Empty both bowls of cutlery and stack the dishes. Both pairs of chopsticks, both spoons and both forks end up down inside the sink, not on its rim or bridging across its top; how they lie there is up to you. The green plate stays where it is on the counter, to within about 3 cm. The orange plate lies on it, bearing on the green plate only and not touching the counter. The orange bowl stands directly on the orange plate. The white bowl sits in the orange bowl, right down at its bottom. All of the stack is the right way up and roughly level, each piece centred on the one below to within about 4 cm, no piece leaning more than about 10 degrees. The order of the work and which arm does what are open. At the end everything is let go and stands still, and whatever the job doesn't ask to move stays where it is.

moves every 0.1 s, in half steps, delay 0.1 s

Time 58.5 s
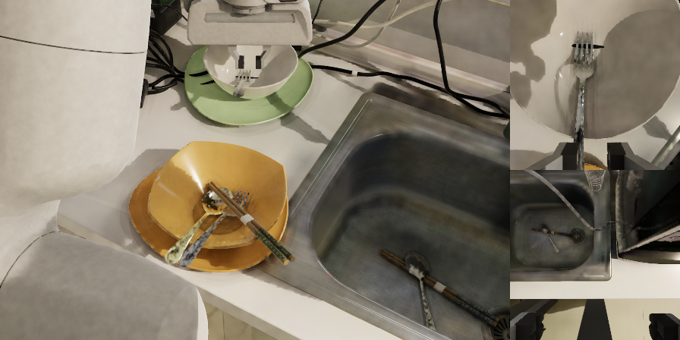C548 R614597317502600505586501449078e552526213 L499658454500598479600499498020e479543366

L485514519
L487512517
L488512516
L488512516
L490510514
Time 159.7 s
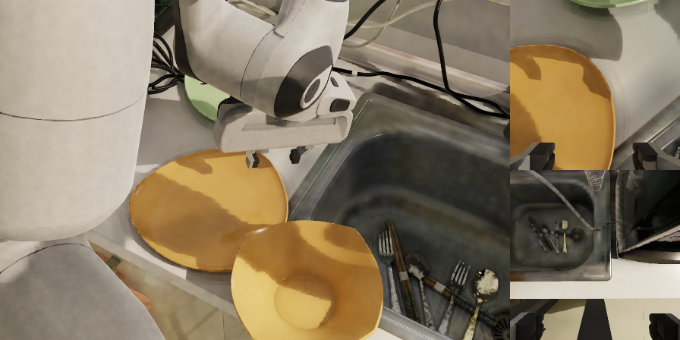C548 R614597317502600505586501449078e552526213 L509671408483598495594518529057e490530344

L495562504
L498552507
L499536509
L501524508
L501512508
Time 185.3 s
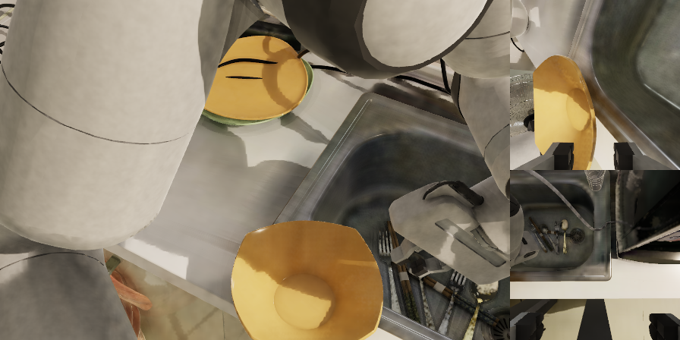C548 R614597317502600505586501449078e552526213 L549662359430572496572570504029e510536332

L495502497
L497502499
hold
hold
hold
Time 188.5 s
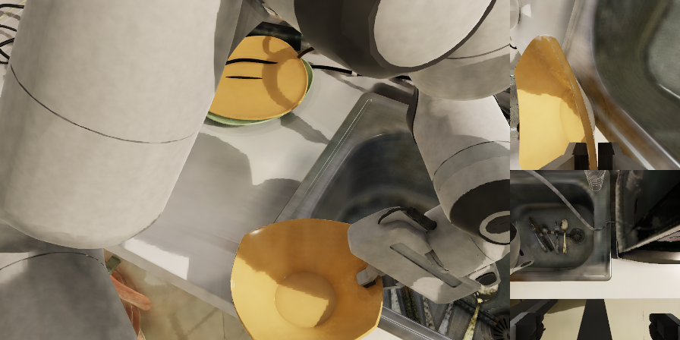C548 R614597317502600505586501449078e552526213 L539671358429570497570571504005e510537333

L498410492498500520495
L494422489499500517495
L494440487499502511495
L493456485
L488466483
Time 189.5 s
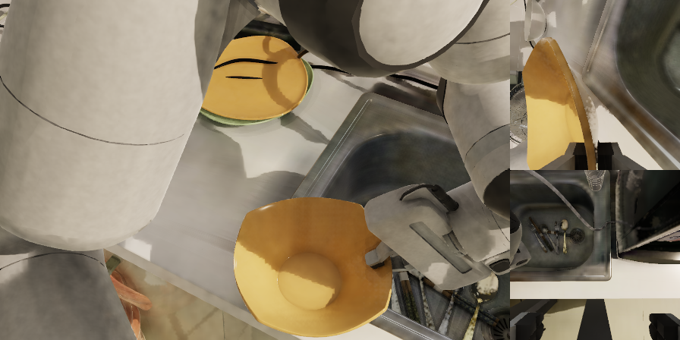C548 R614597317502600505586501449078e552526213 L539661358423564498564577504005e509535331

L490496495
L491502497
L496506499
L502506499
L506506498
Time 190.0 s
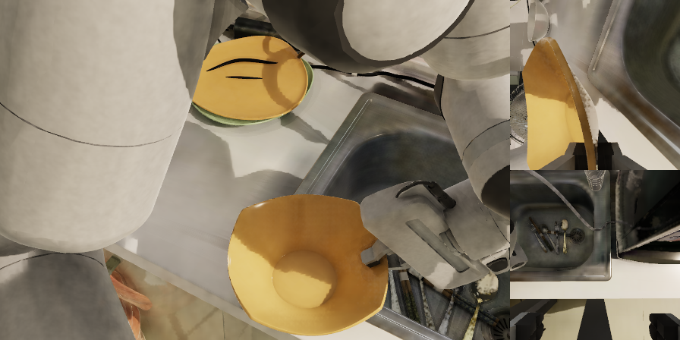C548 R614597317502600505586501449078e552526213 L537660357423563497563577504005e507533330

L506506500
L506506500
L504504501
L503504501
L503504501
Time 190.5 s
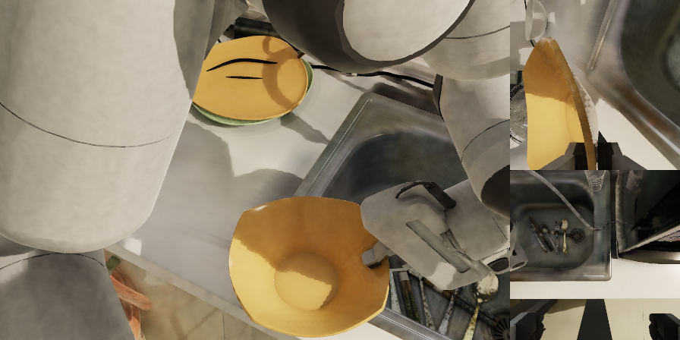C548 R614597317502600505586501449078e552526213 L538660357423564497564577503005e507533330

hold
hold
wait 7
L503498501
hold
hold
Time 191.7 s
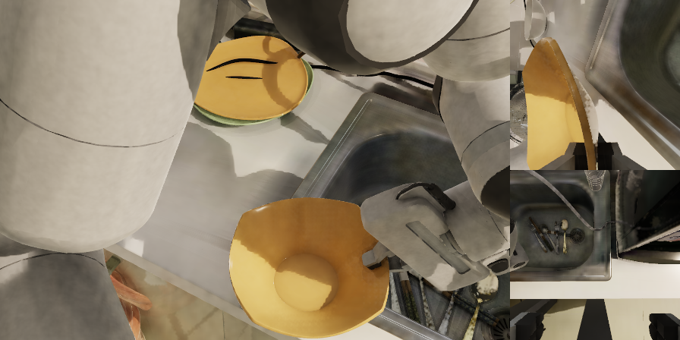C548 R614597317502600505586501449078e552526213 L538660357423564497564577503005e508534330

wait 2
L483498524498510501495
L465498549498520501495
L449498571498528501495
L436500581497534499495
L429498581497536499495
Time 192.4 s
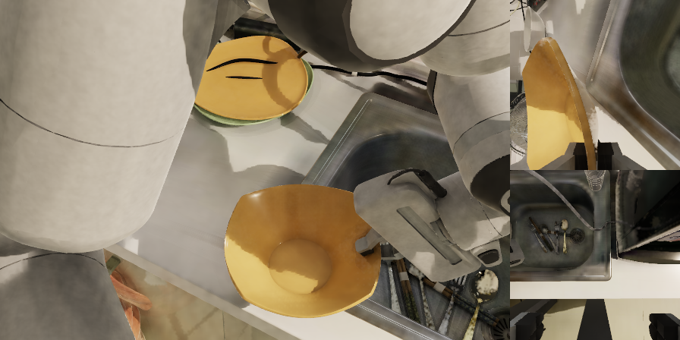C548 R614597317502600505586501449078e552526213 L534661367423563504563577494005e507533331

L426494578497538499495
L426490578499538496495
L430484577499540496495
L435482578498540494495
L437482579496540495495
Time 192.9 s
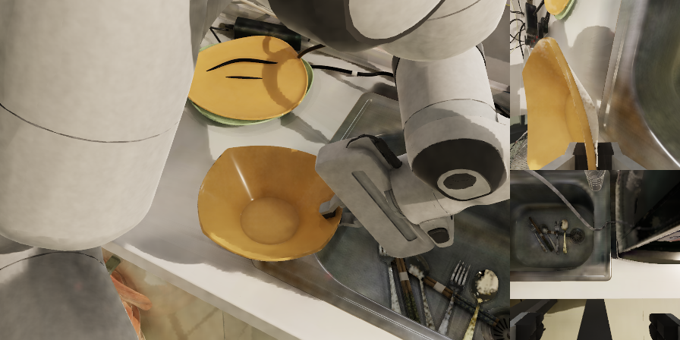C548 R614597317502600505586501449078e552526213 L523662383425563520560578480005e503532334

L444482581496540495495
L448484582497538497495
L455484582497530497495
L461486582499522496495
L468488584499516496495
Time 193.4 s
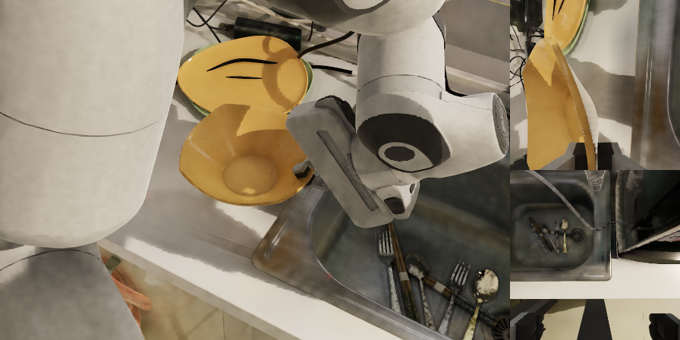C548 R614597317502600505586501449078e552526213 L515661400430564531556577469005e500531337

L476488590499512496495
L484488595499510498495
L492494599501510497495
L497500602502510499495
L502506604500510500495
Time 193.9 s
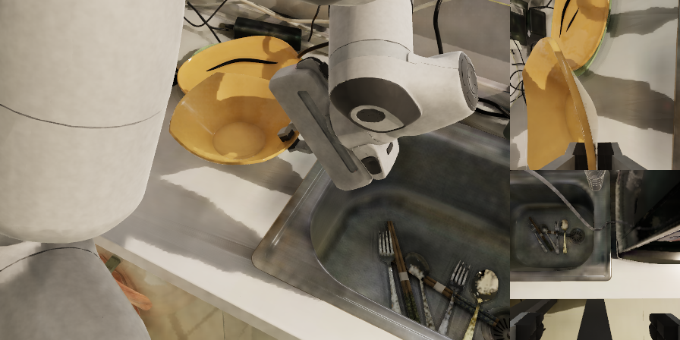C548 R614597317502600505586501449078e552526213 L513658416432565533556576467005e499533342

L504510606500510500495
L505510608500512500495
L503508608500512500495
L503508608501510502495
L503506608501510502495
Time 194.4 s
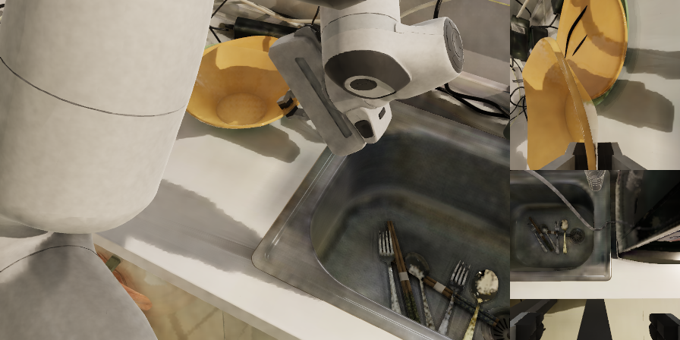C548 R614597317502600505586501449078e552526213 L513658432432565534555575465005e501538348

L504506610502510499495
L506506609502510499495
L503506608500510500495
L503514606500508500495
L504522597500508500495
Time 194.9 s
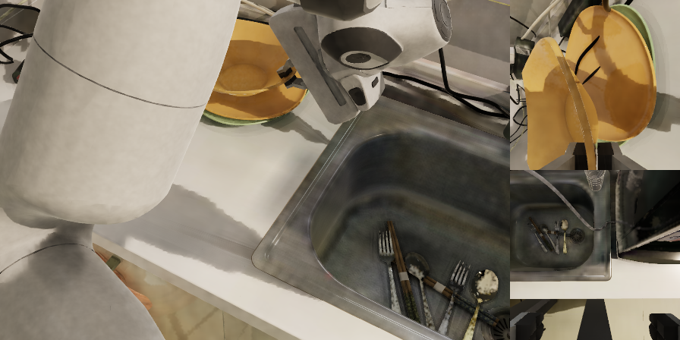C548 R614597317502600505586501449078e552526213 L513658452433564537553576463005e503546355

L504526578e499548549
L504538558e499546544
L505542542
L504542532
L505538528
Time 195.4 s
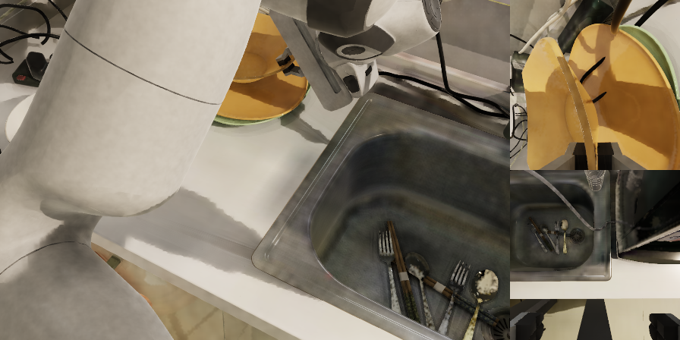C548 R614597317502600505586501449078e552526213 L513663460433564538552577463005e504552361

L505530522
L504524518
L504522513
L503520510
L501522508
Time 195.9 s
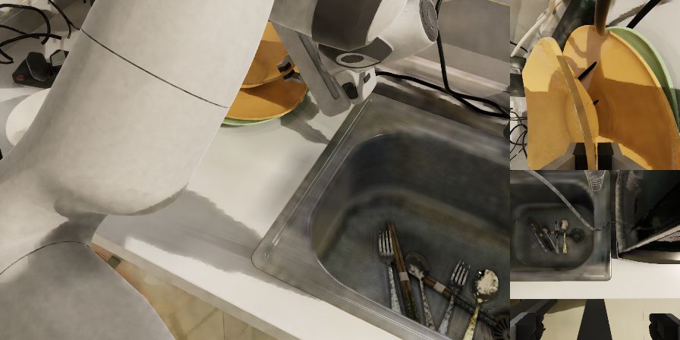C548 R614597317502600505586501449078e552526213 L514667462433563538551577462005e506556363

L501522508
L501520508
L501514508
L501510508
L501506508500500494523
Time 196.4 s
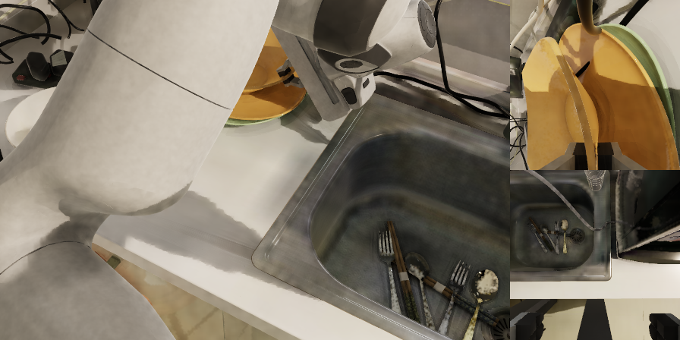C548 R614597317502600505586501449078e552526213 L514670462433563538551577461005e506558364

L500504506500500494523
L500504506500500494521
L499506504
L500506500
hold
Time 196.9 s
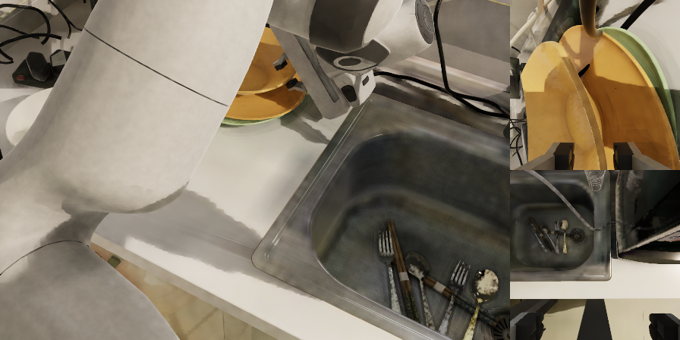C548 R614597317502600505586501449078e552526213 L514670463434565538553575461027e505558365

hold
hold
hold
hold
hold
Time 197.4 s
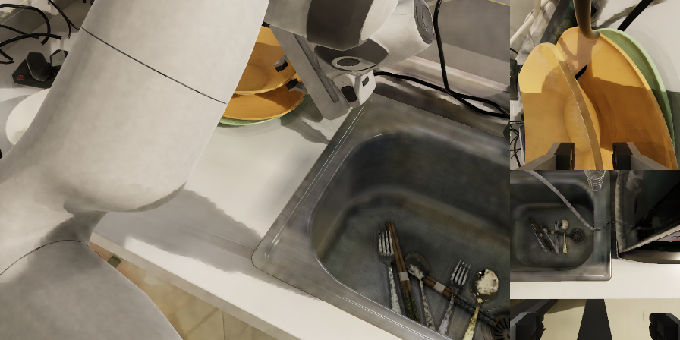C548 R614597317502600505586501449078e552526213 L514671463435565538553575461027e504558365

hold
hold
hold
hold
hold
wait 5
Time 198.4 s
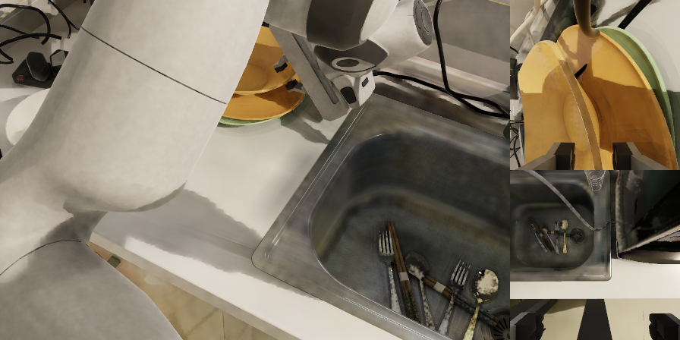C548 R614597317502600505586501449078e552526213 L514671463435565538553575461027e505557365

L519478488
L539458477
L528438457499498496500
L512424439498492494500
L468436434494488489500
L435452435491486486500
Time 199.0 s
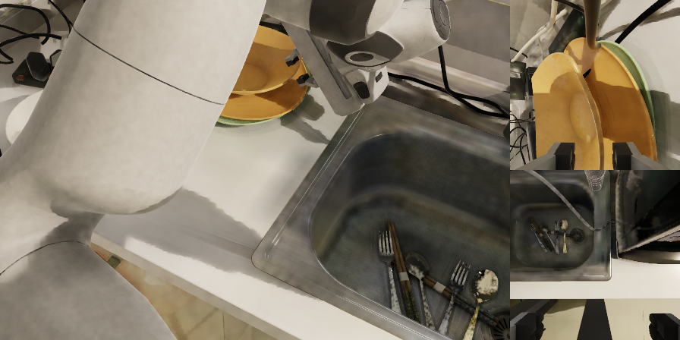C548 R614597317502600505586501449078e552526213 L518663459436565540554576462027e503552361

L413468440490484482500
L404478445489484480500
L401482448491484480500
L404482449491484480500
L408484450491486480500
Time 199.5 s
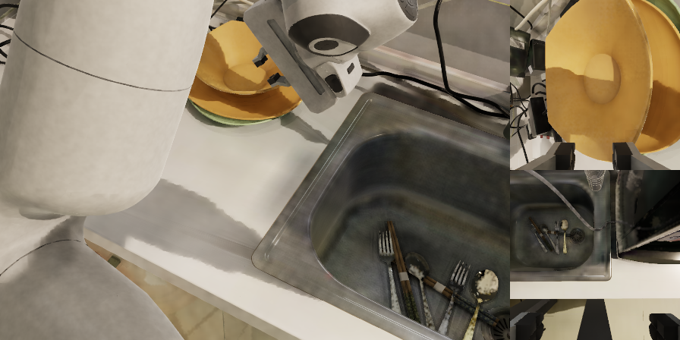C548 R614597317502600505586501449078e552526213 L501658450438571532562570464027e495541356

L413484450491486480500
L413484452493486479505
L413486452493486479505
L414488454494488481500
L414490454493488483500
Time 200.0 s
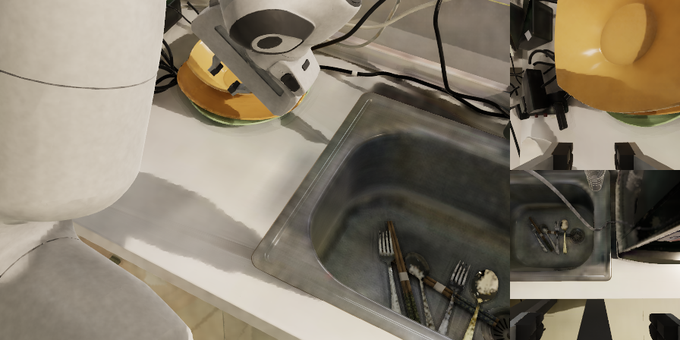C548 R614597317502600505586501449078e552526213 L483657441444579525572562468030e484533352

L413492457493490485500
L413494459493492485500
L412496461494496487500
L411496464494496487500
L411498464494498489500
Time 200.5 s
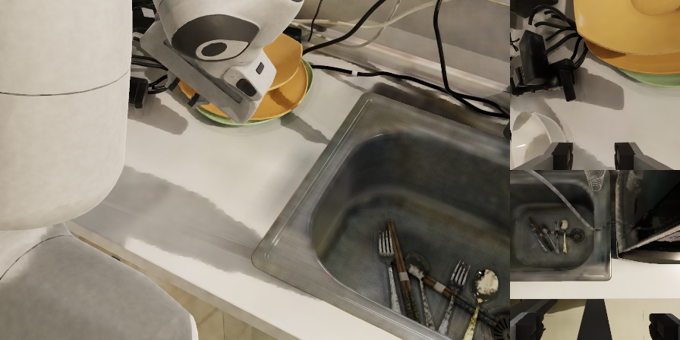C548 R614597317502600505586501449078e552526213 L467658433448583519578555472030e477529349

L411498465496498489500
L436494476497500490500
L441494481498500492500
L449492485498500492500
L450494487498502494500
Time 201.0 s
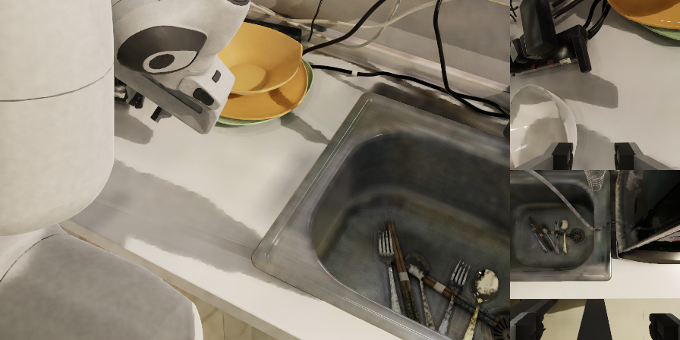C548 R614597317502600505586501449078e552526213 L456660428452586516582551474031e472527347

L457492491
L460492494497502497500
L465490496
L468490498499502496500
L470490499
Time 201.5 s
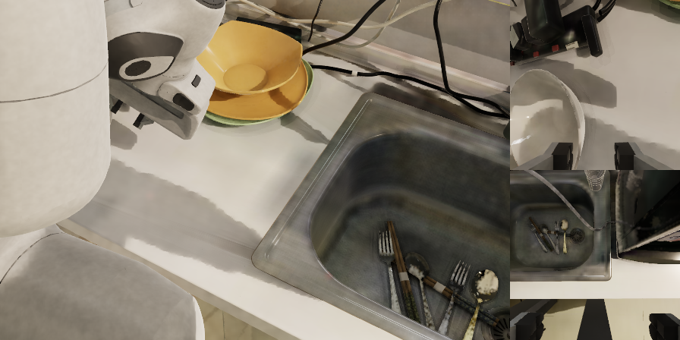C548 R614597317502600505586501449078e552526213 L450661425453587515583549475031e469526347

L470490499
L470490499499502496500
L470490499
L473488500
L480488502
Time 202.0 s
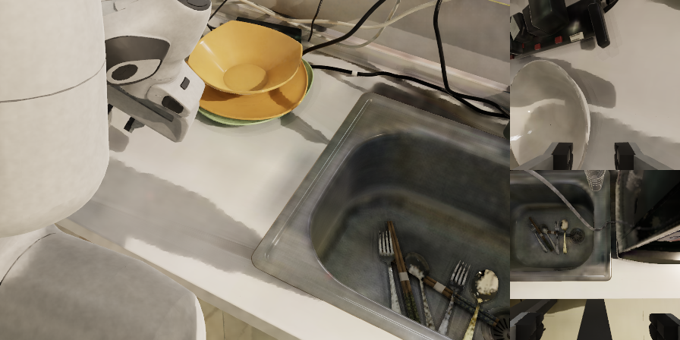C548 R614597317502600505586501449078e552526213 L447661423454588514584548476031e468526347

L485488505
L488486508
L488486508
L488486508
L490488507
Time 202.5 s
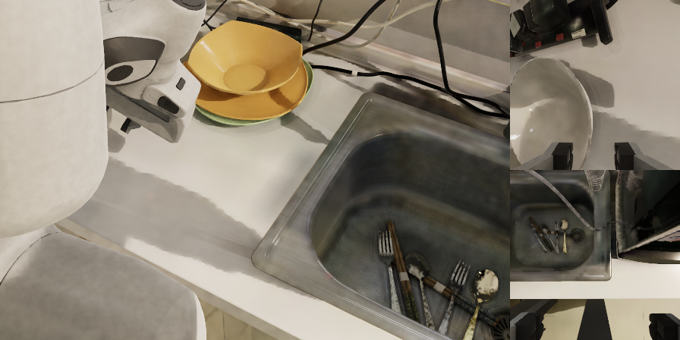C548 R614597317502600505586501449078e552526213 L446660424455588514584548474031e468526346

L492492507
L497496503
hold
L503504501
L503504501
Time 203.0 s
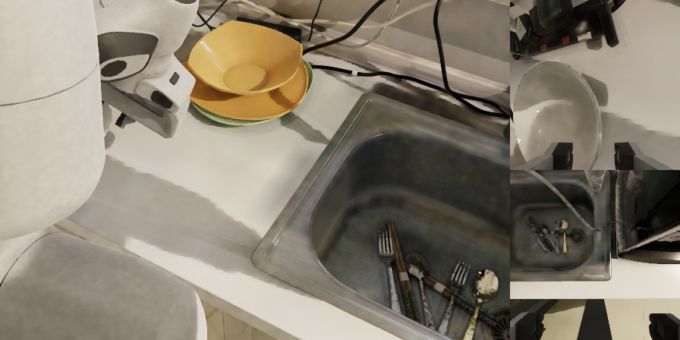C548 R614597318502600505586501449078e552526213 L445659424455588515584547473031e467527347

L503504501
L503504501
L503504501
L503504501
L503504501
L503504501
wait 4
L490532503
L481558506
L476568510
L471566514
L471554520
L474542523
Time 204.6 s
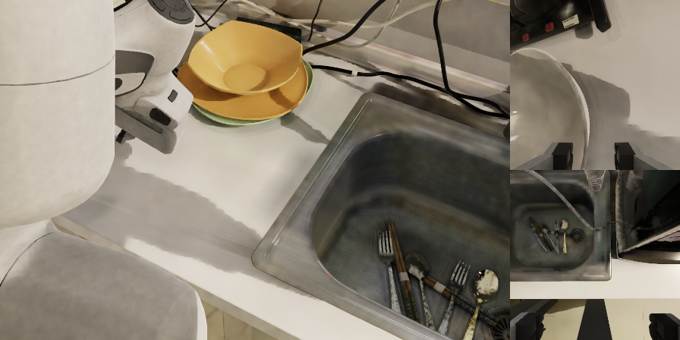C548 R614597317502600505586501449078e552526213 L443669423456589513584546473031e469530353

L478528522
L480520521
L483510518
L486504515
L488500514
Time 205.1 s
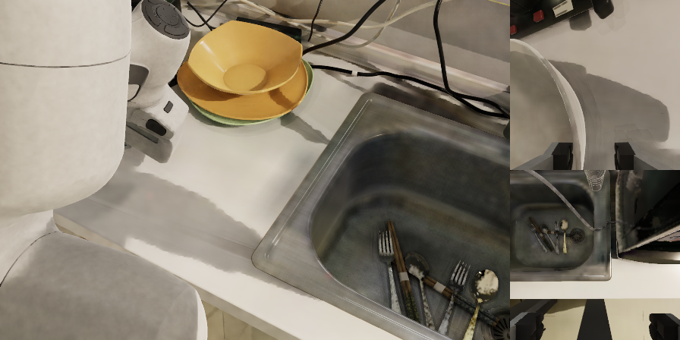C548 R614597317502600505586501449078e552526213 L441673424455589513584546472031e470534358

L490498514
L490498514504500501470
L489498512504500501470
L491498511504500501484
L495502504502498499495
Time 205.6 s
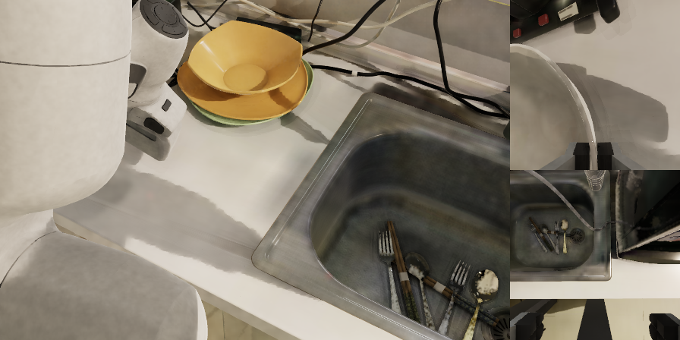C548 R614597317502600505586501449078e552526213 L440672426455588515584547473005e470534358

L499506498
L499506498
L499506498
L499506498
L499506498
L499506498
L499506498
L499506498
L499490498
L499476498
L499432498
L501386497
L503388497
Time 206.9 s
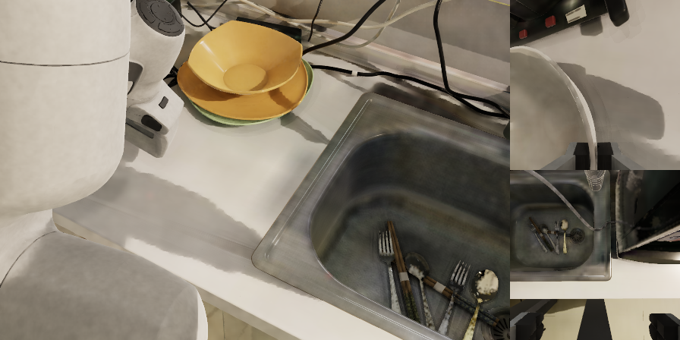C548 R614597317502600505586501449078e552526213 L439670427455588514584548475005e469533357

L508400491
L510430480
L512458473
L512472473495502497496
L512474477
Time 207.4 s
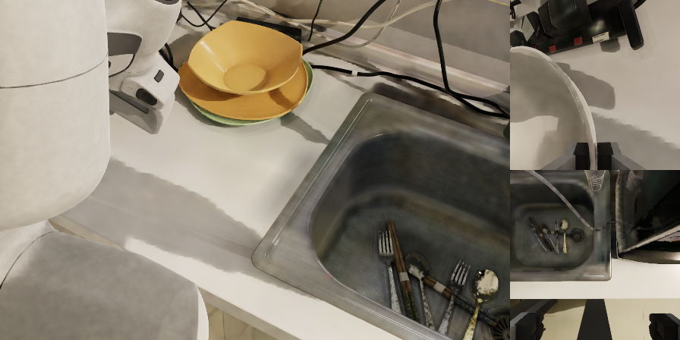C548 R614597317502600505586501449078e552526213 L439662427454588515584548475005e466527349

L510470484
L506468492
L504472499
L503480501
L501492504
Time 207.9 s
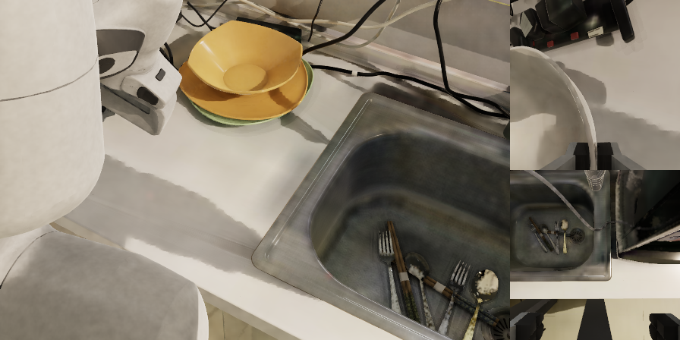C548 R614597317502600505586501449078e552526213 L440658425455588514584547473005e465526346

L499502503
L499508503
L497510503
L497508505
L497508505
L497508505
L497508505
L498506507
L498504507
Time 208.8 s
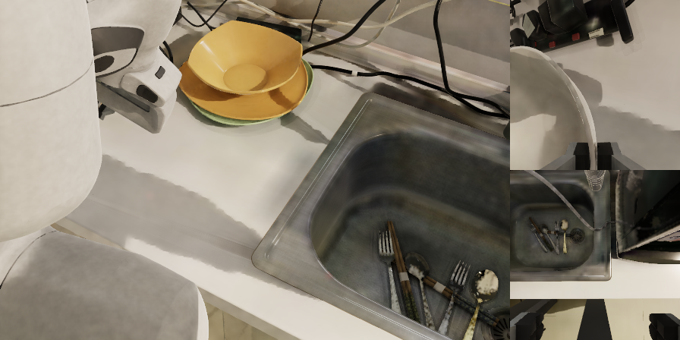C548 R614597317502600505586501449078e552526213 L440658425455588514584547473005e465525345

L499502509
L499500511
L501500508
L500500506
hold
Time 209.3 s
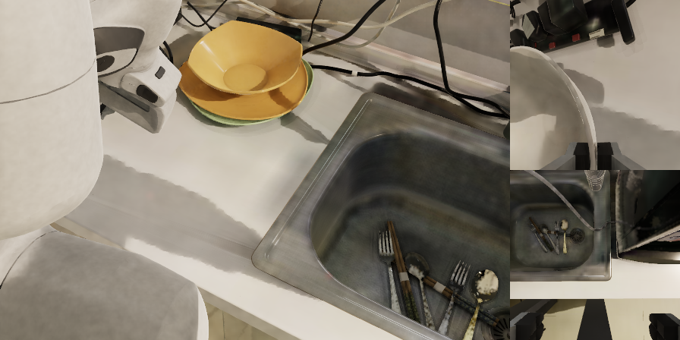C548 R614597317502600505586501449078e552526213 L440658426455588514584547473005e465525346

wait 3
L528490497500506500496
L558482496500514500496
L585474496500520500496
L603464492500526500496
L606456489499528503496
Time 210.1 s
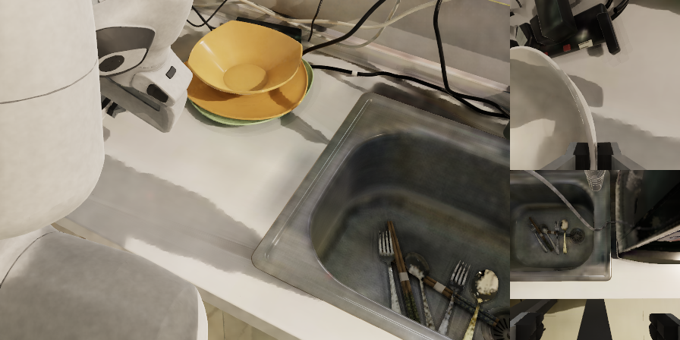C548 R614597317502600505586501449078e552526213 L450657428458589519582546467005e467525345

L602452484499528503496
L598452483497528503496
L594454487497528503496
L591458494497534503496
L589460503497538503496
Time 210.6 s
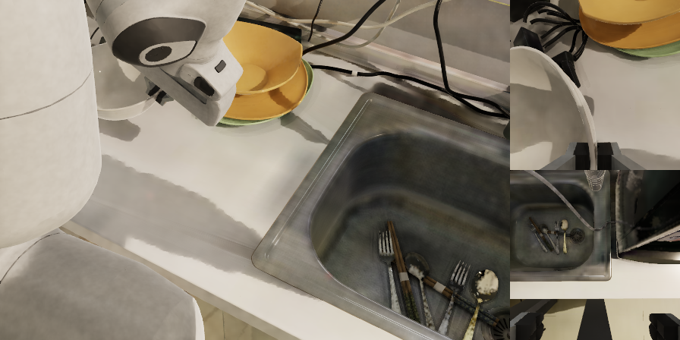C548 R614597317502600505586501449078e552526213 L467653430461588526576547455005e470524342

L586464519495544504496
L584468534497550503496
L582474547497554503496
L579480557499554503496
L577490564497554503496
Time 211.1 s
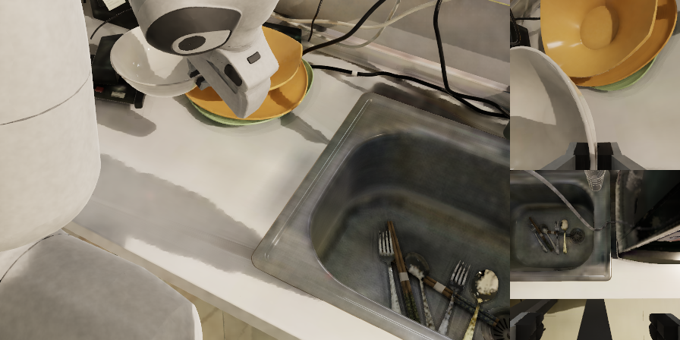C548 R614597317502600505586501449078e552526213 L484647437471589536558546433005e473524342

L576498568497552503496
L576504572497554505496
L576506574499554504496
L571524572499550503496
L563536566499544503496
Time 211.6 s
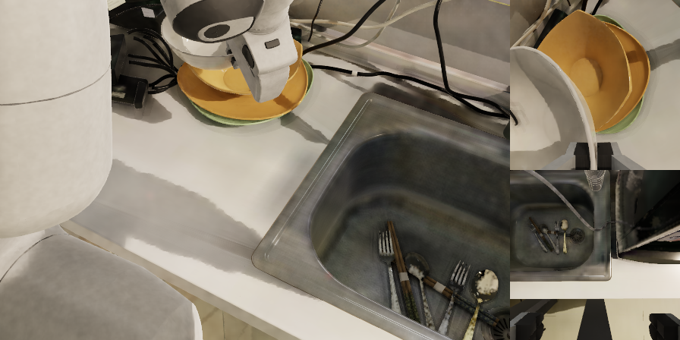C548 R614597317502600505586501449078e552526213 L496648448482589543537546419005e476528348

L545534549499532503496
L529542533499520503496
L519542521499512503496
L514540512501508502496
L512534511501506502496
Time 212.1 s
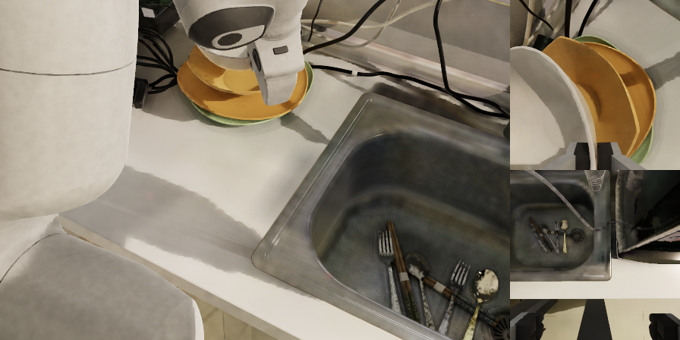C548 R614597318502600505586501449078e552526213 L502656453487589543527545415005e479534356

L511522509503506501496
L509516508503504503496
L508512506503504503496
L506508506503504503496
L508508504505504503496
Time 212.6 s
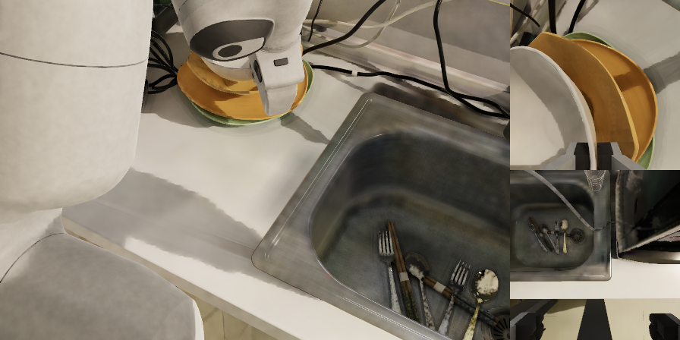C548 R614597318502600505586501449078e552526213 L502662454487590542527544414005e481538360

L508510504505504503496
L508510504505504503496
L508506504
L508502504
L506496504
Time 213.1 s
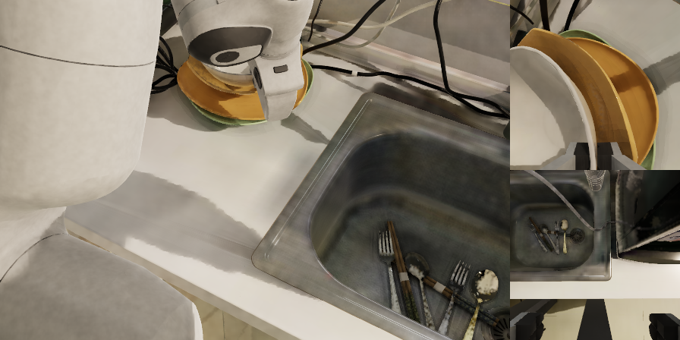C548 R614597318502600505586501449078e552526213 L502664454487590543526544414005e482539361

L506494504
L505492503503502503514
L507492502503502503510
L507492502503502503509
L504496499
